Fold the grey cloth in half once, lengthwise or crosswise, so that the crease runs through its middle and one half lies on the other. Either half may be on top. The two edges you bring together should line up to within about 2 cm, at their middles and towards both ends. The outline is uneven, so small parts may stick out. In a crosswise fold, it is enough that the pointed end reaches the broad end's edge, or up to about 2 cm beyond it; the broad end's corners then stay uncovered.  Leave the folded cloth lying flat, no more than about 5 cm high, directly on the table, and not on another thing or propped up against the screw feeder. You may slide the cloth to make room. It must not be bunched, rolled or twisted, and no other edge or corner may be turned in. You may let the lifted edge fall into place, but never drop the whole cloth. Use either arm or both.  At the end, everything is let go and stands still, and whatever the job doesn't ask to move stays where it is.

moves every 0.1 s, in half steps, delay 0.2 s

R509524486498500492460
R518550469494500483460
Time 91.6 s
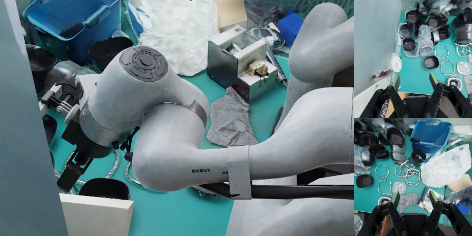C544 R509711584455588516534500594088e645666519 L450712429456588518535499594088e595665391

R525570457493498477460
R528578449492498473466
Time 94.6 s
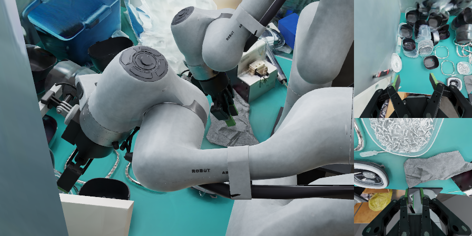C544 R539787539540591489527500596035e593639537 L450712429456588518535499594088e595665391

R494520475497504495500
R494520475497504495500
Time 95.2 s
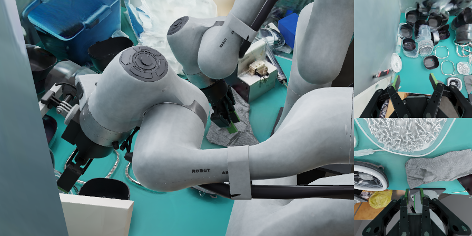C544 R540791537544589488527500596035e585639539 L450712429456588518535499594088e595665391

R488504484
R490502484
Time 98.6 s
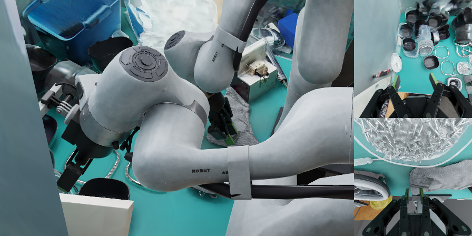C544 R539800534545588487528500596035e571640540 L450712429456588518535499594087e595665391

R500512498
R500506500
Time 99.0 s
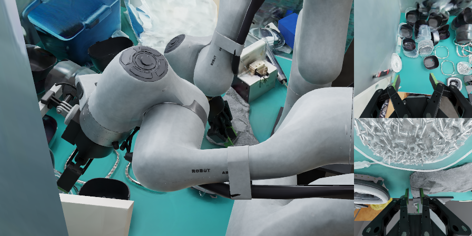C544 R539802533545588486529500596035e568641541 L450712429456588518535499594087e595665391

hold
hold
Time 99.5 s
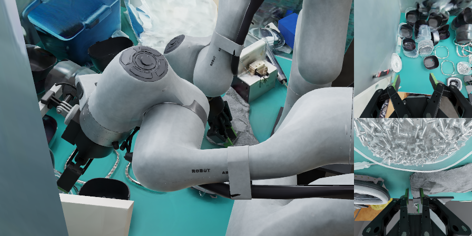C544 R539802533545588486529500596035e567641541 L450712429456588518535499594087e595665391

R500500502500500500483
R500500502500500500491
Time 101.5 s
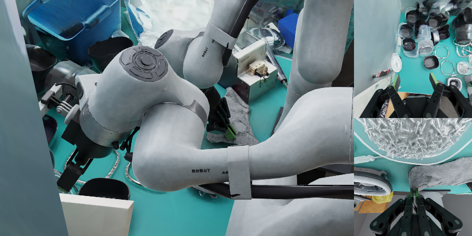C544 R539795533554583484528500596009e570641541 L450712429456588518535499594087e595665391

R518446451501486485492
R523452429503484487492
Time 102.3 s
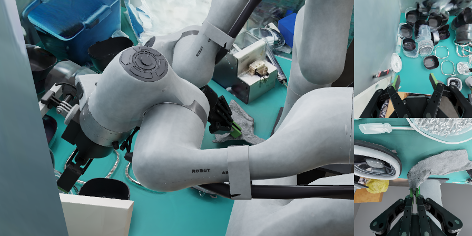C544 R541784525567573489516501599009e571641539 L450712429456588518535499594087e595665391

R501458580467482497492
R503468589465478498492
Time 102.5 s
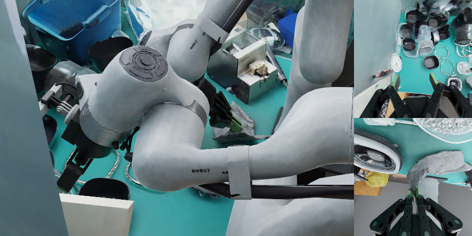C544 R541780528569570484512510599009e571640540 L450712429456588518535499594087e595665391

R506476574473480498492
R504488575467482499492
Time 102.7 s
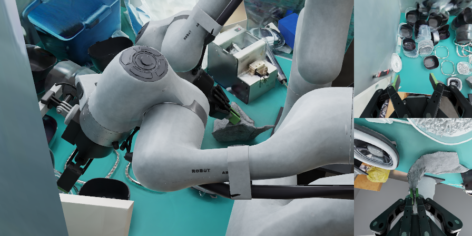C544 R541778533570569480510519598009e571640542 L450712429456588518535499594087e595665391

R504500575461484498492
R503512579452482498492
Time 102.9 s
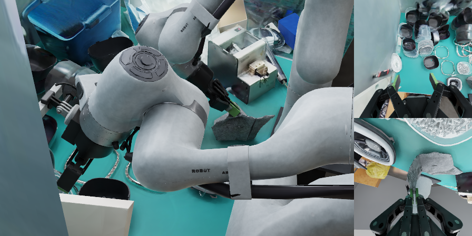C544 R541777538570568477506526596009e571640543 L450712429456588518535499594087e595665391

R503520585448484495492
R501526580450486495492
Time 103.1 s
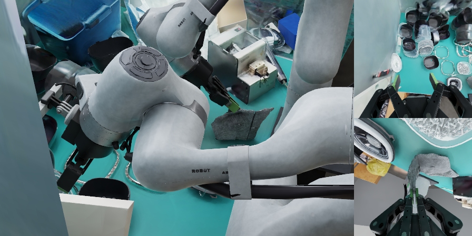C544 R541777542570567473502536593009e569641545 L450712429456588518535499594087e595665391

R502528571454486496492
R503526559462486496492
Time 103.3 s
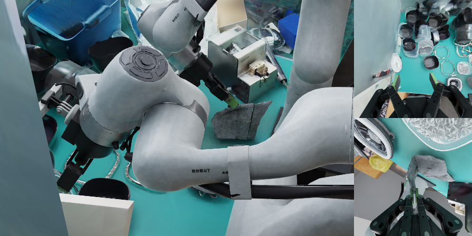C544 R541779547570563466500547588009e565642548 L450712429456588518535499594087e595665391

R502520547469486497492
R504514538475488497492
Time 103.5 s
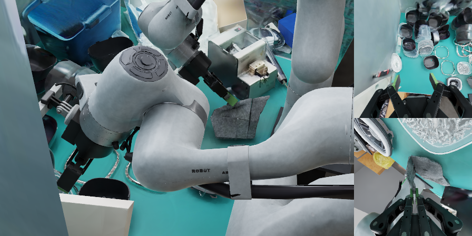C544 R540782552570560460498557582009e559645552 L450712429456588518535499594087e595665391

R505508532479488497492
R507506529481490498492
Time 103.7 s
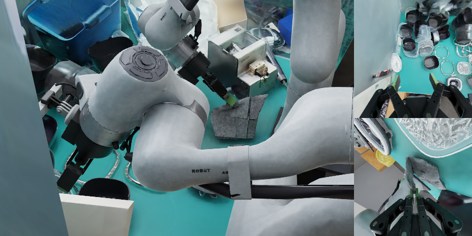C544 R540785554570557457497563578009e554647555 L450712429456588518535499594087e595665391

R507504529483490498492
R508502529483490498492
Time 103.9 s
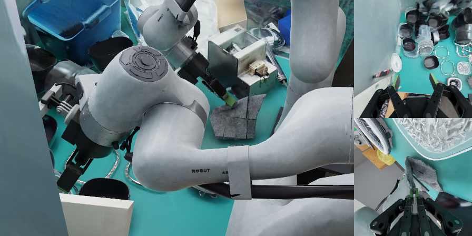C544 R540786556571555455496566575009e552649557 L450712429456588518535499594087e595665391

R508502527483492498492
R510500525485492497492
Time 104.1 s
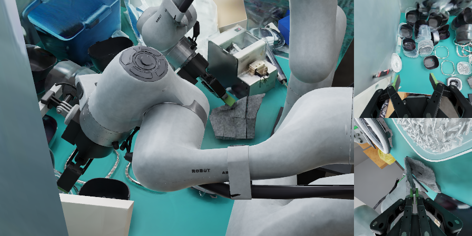C544 R540787557571554454495569572009e550650558 L450712429456588518535499594087e595665391

R509496523489492498492
R508492519493492497492
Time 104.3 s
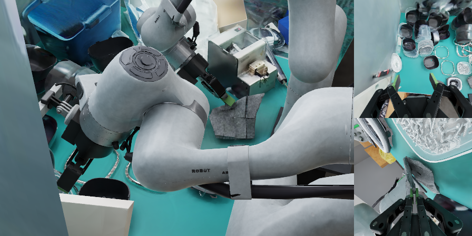C544 R540788557571553453494571570009e548651559 L450712429456588518535499594087e595665391

R510490516495494497492
R509488514495494497492
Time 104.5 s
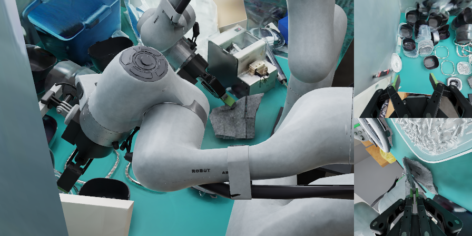C544 R540789558571552452494572569009e547652560 L450712429456588518535499594087e595665391

R509488514495494497492
R509488514495494497492
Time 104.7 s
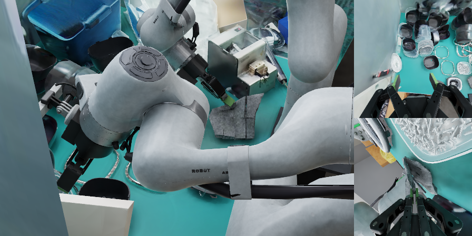C544 R540789558571552452494572569009e547652560 L450712429456588518535499594087e595665391

R509488514495494497492
R509488514495494497492
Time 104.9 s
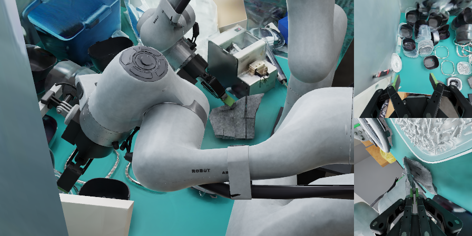C544 R540789558571552452494572569009e547652560 L450712429456588518535499594087e595665391

R509490512495494497492
R506494509
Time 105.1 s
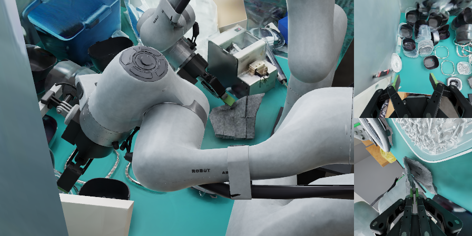C544 R540789559571551452494573568009e547652560 L450712429456588518535499594087e595665391

R503498505
R503498503
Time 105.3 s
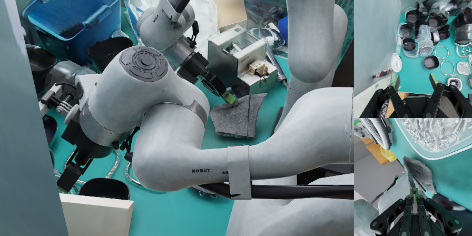C544 R540788559572550452493574567009e547652561 L450712429456588518535499594087e595665391

hold
hold
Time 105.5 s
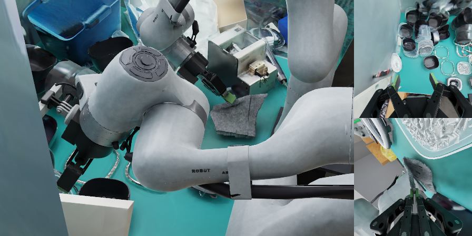C544 R540788560572550452493574567009e547652561 L450712429456588518535499594087e595665391

hold
hold
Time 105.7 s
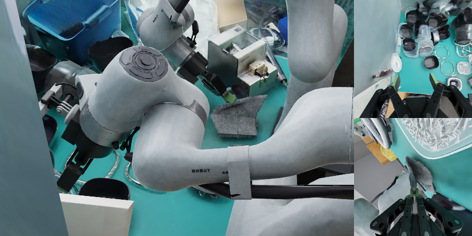C544 R541788560572550452493574567009e547653561 L450712429456588518535499594087e595665391

hold
hold
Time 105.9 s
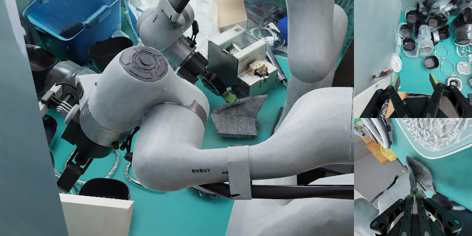C544 R541788560573550452493574567009e547653561 L450712429456588518535499594087e595665391

hold
hold
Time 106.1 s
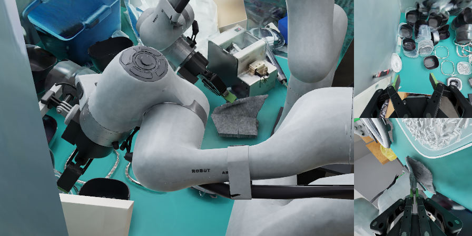C544 R541788560573550453493574567009e547653561 L450712429456588518535499594087e595665391

hold
R483486508502500502527
R469474517505502503527
R461454519514506507527
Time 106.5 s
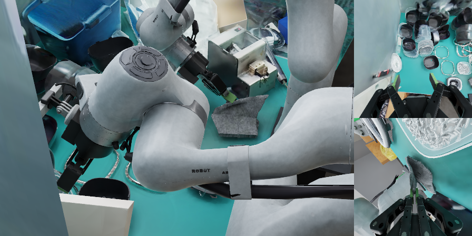C544 R541787560573549453493574567009e547653561 L450712429456588518535499594087e595665391

R460438515525510509515
R467422507536516513500
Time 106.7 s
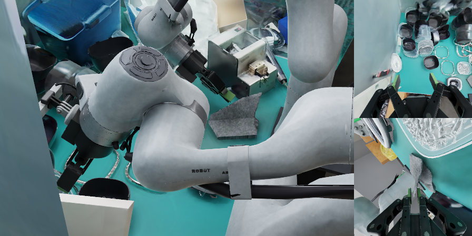C544 R540787561573550453493574567020e547653561 L450712429456588518535499594087e595665391

R473408500543518517500
R480402492548518520500
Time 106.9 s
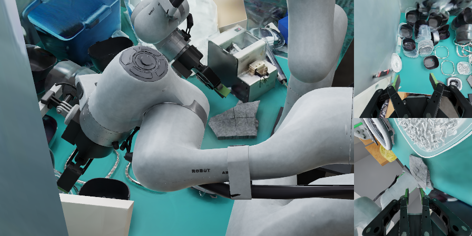C544 R535783563571553454493571570035e549651560 L450712429456588518535499594087e595665391

R488402484550520522500
R493404479550520522500
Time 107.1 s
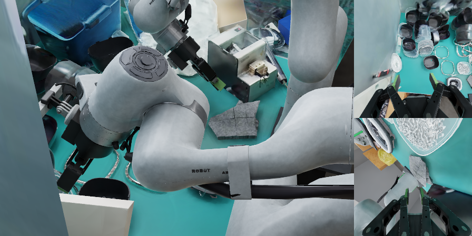C544 R532778565567559456494564577035e555647557 L450712429456588518535499594087e595665391

R495410479550520522500
R500438482536514516500
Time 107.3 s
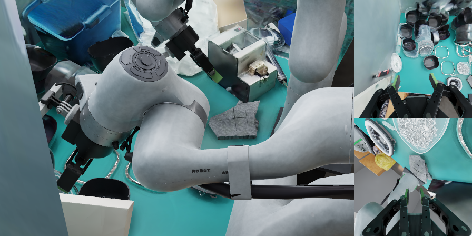C544 R529770565563567460495555584035e564643553 L450712429456588518535499594087e595665391

R506466482523508513500
R511490483514504507500
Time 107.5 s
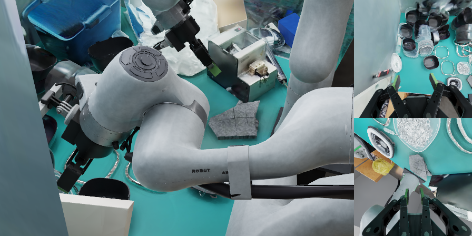C544 R528764565558573465497545589035e573640548 L450712429456588518535499594087e595665391

R512506487509504502500
R508510488507504503500
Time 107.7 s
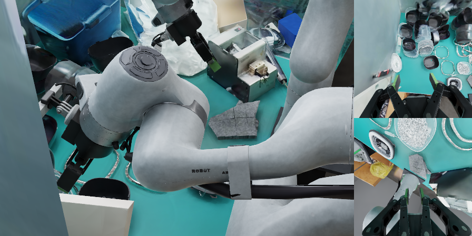C544 R528760564555577468497541591035e579639546 L450712429456588518535499594087e595665391

R504508489507504503500
R500508490507504503500
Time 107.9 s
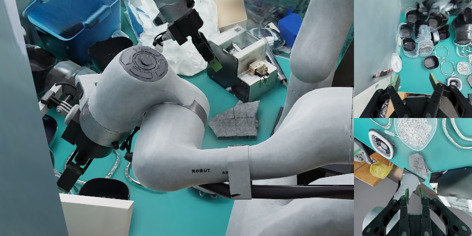C544 R529760564555577468497541591035e580639545 L450712429456588518535499594087e595665391

R500508490507502503500
R500508490507502505500
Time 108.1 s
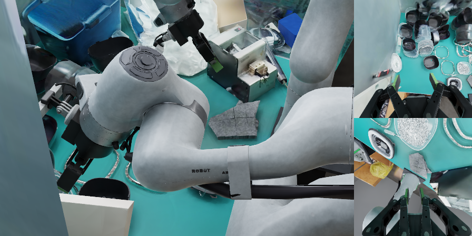C544 R529760564555577468497541591035e580639545 L450712429456588518535499594087e595665391

R500506490507502505500
R500506490507502505500
R500508490507502505500
R500506490507502505500
R500506490507502505500
R500506490507502505500
R500506490507502505500
R500506490507502505500
R500506492507502503500
R500502492505502503500
